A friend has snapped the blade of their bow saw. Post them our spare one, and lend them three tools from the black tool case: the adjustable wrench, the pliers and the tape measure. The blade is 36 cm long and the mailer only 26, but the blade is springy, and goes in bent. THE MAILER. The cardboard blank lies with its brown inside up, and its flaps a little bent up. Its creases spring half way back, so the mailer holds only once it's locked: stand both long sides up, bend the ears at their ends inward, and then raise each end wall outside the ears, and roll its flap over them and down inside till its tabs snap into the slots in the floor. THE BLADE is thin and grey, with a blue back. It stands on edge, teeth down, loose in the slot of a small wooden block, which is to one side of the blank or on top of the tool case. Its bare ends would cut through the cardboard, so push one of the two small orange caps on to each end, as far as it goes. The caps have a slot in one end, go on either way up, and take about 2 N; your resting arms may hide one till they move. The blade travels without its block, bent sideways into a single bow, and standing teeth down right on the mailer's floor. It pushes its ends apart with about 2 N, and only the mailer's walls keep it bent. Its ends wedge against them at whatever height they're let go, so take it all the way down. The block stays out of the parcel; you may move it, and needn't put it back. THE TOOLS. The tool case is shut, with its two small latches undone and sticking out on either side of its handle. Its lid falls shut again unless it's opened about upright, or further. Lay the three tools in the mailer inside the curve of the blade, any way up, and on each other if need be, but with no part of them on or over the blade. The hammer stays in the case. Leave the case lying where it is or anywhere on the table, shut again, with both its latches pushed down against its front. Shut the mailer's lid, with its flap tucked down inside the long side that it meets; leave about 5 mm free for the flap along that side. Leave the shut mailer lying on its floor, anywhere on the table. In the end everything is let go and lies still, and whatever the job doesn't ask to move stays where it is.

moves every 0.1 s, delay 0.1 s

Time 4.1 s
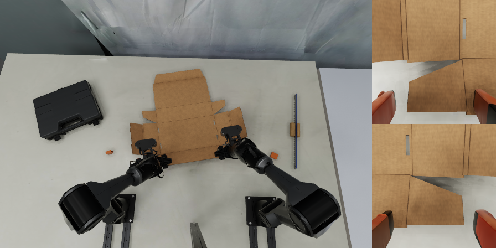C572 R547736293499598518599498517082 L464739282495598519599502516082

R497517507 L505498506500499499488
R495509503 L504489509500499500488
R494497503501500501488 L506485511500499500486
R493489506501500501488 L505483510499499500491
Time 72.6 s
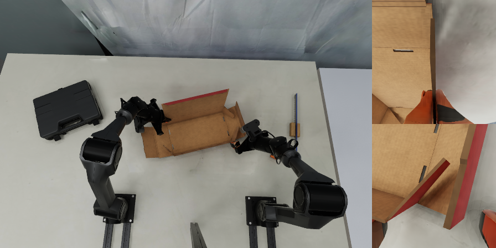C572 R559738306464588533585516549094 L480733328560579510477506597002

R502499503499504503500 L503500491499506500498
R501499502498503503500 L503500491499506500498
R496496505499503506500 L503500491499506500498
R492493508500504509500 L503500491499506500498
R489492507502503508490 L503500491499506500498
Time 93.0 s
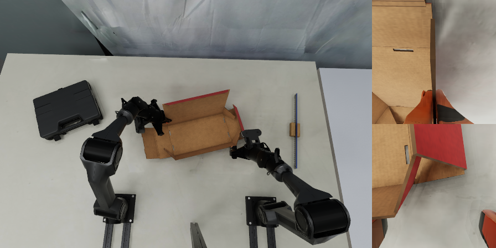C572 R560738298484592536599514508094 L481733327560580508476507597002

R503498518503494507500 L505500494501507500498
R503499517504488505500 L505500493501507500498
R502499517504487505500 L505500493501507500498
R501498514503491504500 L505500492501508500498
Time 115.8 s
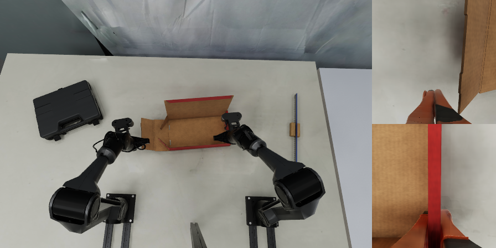C572 R547739310499597523600499508008 L446732299513599511598485511000

R506510493497502499493 L526492523507500499500
R506510493497502499493 L525485516506498499500
R506510493497502499493 L520482513505497499500
R507510493497502499493 L519481511504497499500
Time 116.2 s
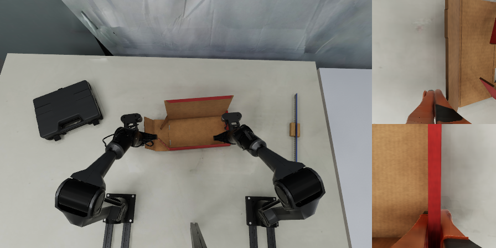C572 R547739310499597523600499508008 L455730303513598513599485508000

R507510493497502499493 L520482511504497499500
R506510493497502499493 L514485510504497499500
R506510493497502499493 L513489510503497499500
R506510493497502499493 L512492510503497499500
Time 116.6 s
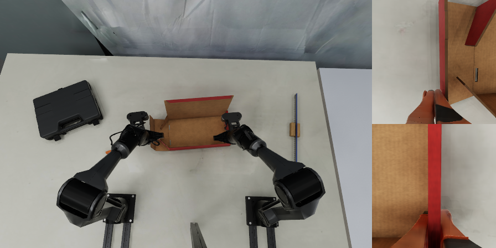C572 R547739310499597523600499508008 L461727304513598514599486508000

R507510493497502499493 L512493510503498498500
R507510493496502499493 L510493510503498498500
R506510493497502499493 L509493509503498498500
R506510493497502499493 L506494509503497492514
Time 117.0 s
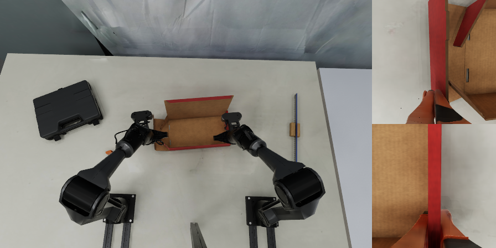C572 R547739310499597523600499508008 L464727304513598514599486508000

R506510493497502499493 L502496509504498486514
R506510493497502499493 L500497509504498482524
R506510493497502499493 L499497509505498480515
R507510493497502499493 L499495509505498480521
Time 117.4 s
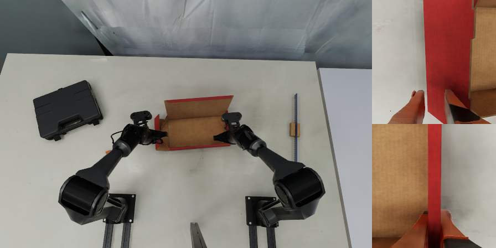C572 R547739310499597523600499508008 L465728304527595512596471508027

R507510493497502499493 L499495510506498480515
R506510493497502499493 L498494510506497480522
R506510493497502499493 L497494510506497480515
R506510493497502499493 L496494510505497487507
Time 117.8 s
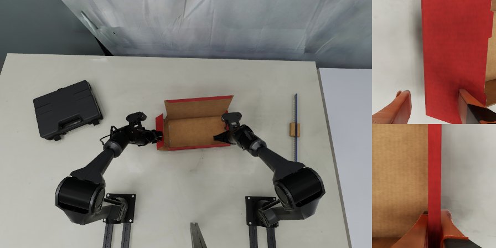C572 R547739310499597523600499508008 L466728305548586514587450507055

R507510493497502499493 L496495508504497493500
R507510493497502499493 L495497506502497497500
R507510493497502499493 L495498505
R506510493497502499493 L495497505
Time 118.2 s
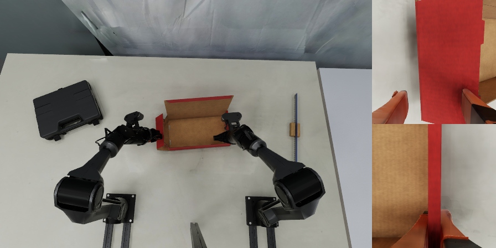C572 R547739310499597523600499508008 L467728306553583516584445506056

R506510493497502499493 L494497505502497500500
R506510493497502499493 L494497505502497500500
R507510493497502499493 L494497506502497500500
R506510493497502499493 L494497506502497500500
R506510493497502499493 L494497506502497500500
R506510493497502499493 L494497506502497500500
R507510493497502499493 L494497506502497500500
R507510493497502499493 L494497505502497500500
R507510493497502499493 L496497504
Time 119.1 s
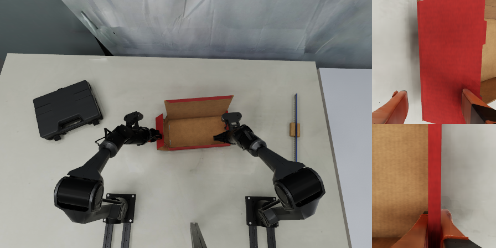C572 R547739310499597523600499508008 L466728306553583516583445507056

R506510493497502499493 L498497503
R506510493497502499493 L499497502
R506510493497502499493 L499497502
R506510493497502499493 L499497502
R507510493497502499493 L499497502
R507510493497503499493 L499497502
R507510493497502499493 L499498502
R506510493497502499493 L499498501
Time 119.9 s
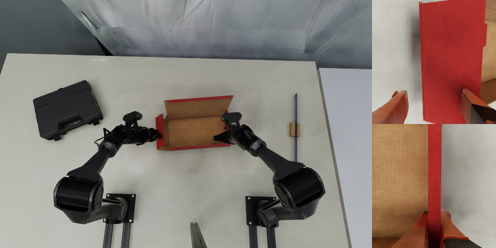C572 R547739310499597523600499508008 L466727306553583517583445507056

R506510493497502499493 L500499501
R506510493497502499493
R507510493497502499493
R507510493497502499493
R507510493497502499493 L506502500499500498500
R506510493497502499493 L512504499498499496500
R506510493497502499493 L516506499497499494505
R506510493497502499493 L518508498496500494505
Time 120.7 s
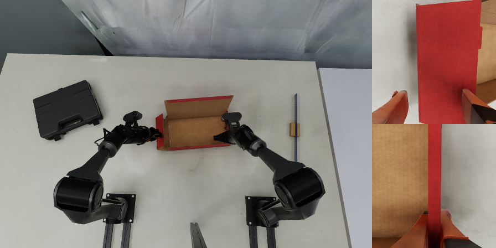C572 R547739310499597523600499508008 L468727307556581518581442510058

R506510493497502499493 L522508498496500498500
R506510493497502499493 L527508499497501502500
R507510493497502499493 L531507502498501503500
R507510493497503499493 L532506503498501503500
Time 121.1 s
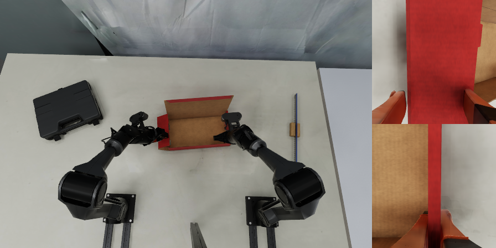C572 R547739310499597523600499508008 L475729307557581516580441512060

R506510493497502499493 L528507503498501503491
R506510493497502499493 L529510500497502502491
R506510493496502499493 L517509499498502505491
R506510493497502499493 L509508499498502509495
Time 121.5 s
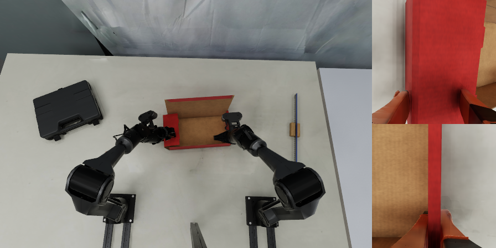C572 R548739310499597524600499508008 L482731308554583515582444512050

R506510493497502499493 L505509499497501513495
R506510493497502499493 L504510499496501516500
R506510493497502499493 L503512498496502517495
R506510493497502499493 L502513498496502518500
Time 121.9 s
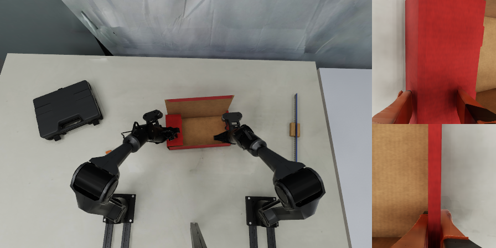C572 R548739310499597524600499508008 L483732308541590513590458513044

R506510493497502499493 L500515498495501519491
R506510493497502499493 L499517497495501520492
R506510493497502499493 L498515497496501517495
R506510493497502499493 L496514497497501514489
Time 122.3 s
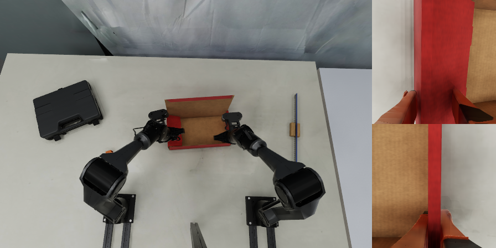C572 R548739310499597524600499508008 L483736308522597510596476513036

R506510493497502499493 L494513496497500512490
R506510493497502499493 L495513496497500511495
R506510493497502499493 L495512496496500515484
R506510493497502499493 L493512497496501519485
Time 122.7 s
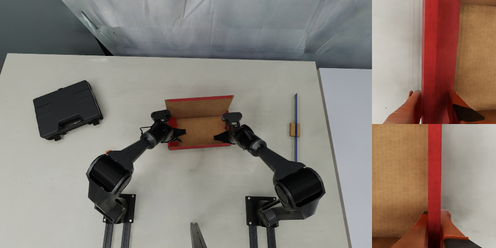C572 R548739310499597524600499508008 L482738308513599509598486513023

R506510493497502499493 L495509497497501515481
R506510493497502499493 L497508497498500509486
R506510493497502499493 L498508497498498504492
R506510493496502499493 L499508497498496502492
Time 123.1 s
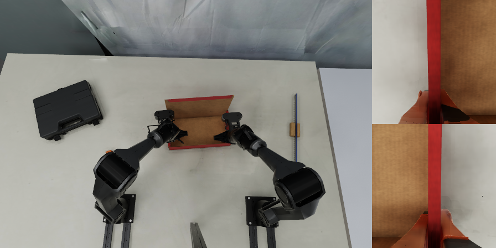C572 R548739310499597524600499508008 L480738308500600507600500508008

R506510493496502499493 L500508498498496502492
R506510492497502499493 L500507498498496502492
R506510492497501499493 L500507498498496502492
R506510493496502499493 L500508498499496501492
R506510493496502499493 L500508498499496501492
